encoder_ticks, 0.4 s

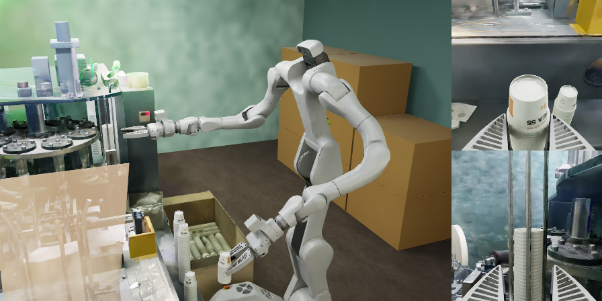R joints -66 -33 -3 -90 29 -2 2, 623 -364 499, 100 7 -1, 7 -100 7, 58. L joints 105 47 -1 -104 -48 10 9, 356 408 203, 82 0 -57, 0 -100 0, 49. Base. Camera 756 1666 1132, -28 -90 -34, -95 30 0
1292,1673,2017,1024,2379,2023,2068,58,3242,2579,2034,870,1503,2163,2154,49,0,0,2048

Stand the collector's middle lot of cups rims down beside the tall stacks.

1302,1675,2013,1036,2377,2023,2068,58,3210,2575,2052,863,1503,2188,2172,47,0,0,2048
